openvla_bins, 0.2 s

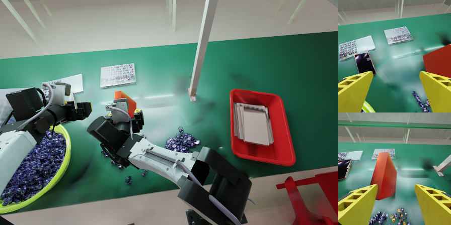R -165 2 613, -9 -57 82, 99 -12 2, 72. L -372 -34 625, 10 -37 92, 99 7 -8, 94. Camera 705, 0 -52 -86

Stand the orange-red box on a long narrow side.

127 136 137 132 126 127 195 128 128 128 128 128 128 255
